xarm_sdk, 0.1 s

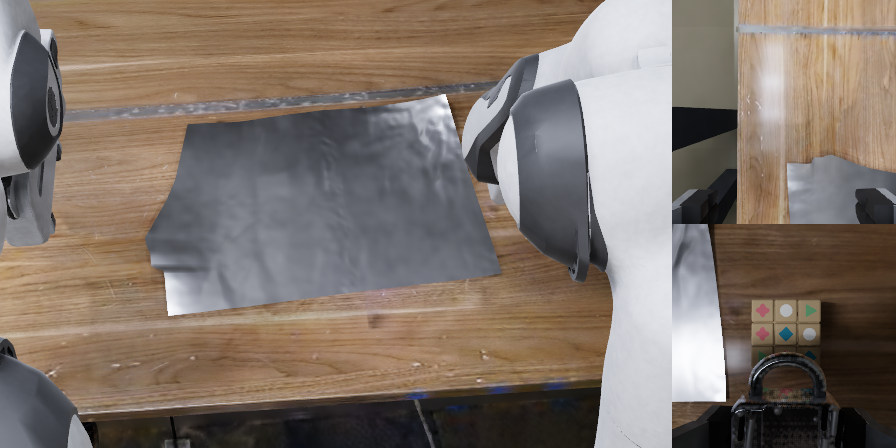R 479 -326 104, 0 0 -100, -1 -100 0, 52. L 420 251 294, 1 -1 -100, 100 0 1, 77. Camera -182 14 1080, 56 -5 -83, -9 -100 0
right.set_servo_cartesian([479.3, -326.4, 103.9, 179.8, -0.2, -0.3])
right.set_gripper_position(564)
left.set_servo_cartesian([420.0, 251.2, 294.5, 179.7, 0.3, 90.2])
left.set_gripper_position(837)

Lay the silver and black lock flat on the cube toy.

right.set_servo_cartesian([489.0, -326.0, 102.8, 179.9, -0.2, -0.3])
right.set_gripper_position(123)
left.set_servo_cartesian([420.0, 251.5, 294.3, 179.6, 0.3, 90.2])
left.set_gripper_position(842)
